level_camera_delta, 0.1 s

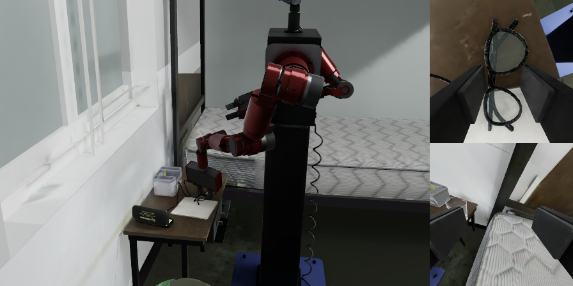R 69 644 2213, -91 40 14, 2 -30 96, 78. L -40 889 1795, 6 94 32, 85 12 -51, 39. Camera 913, 0 34 94, 100 0 0

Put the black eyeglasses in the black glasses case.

R500500500500500500499 L500498500500500500497
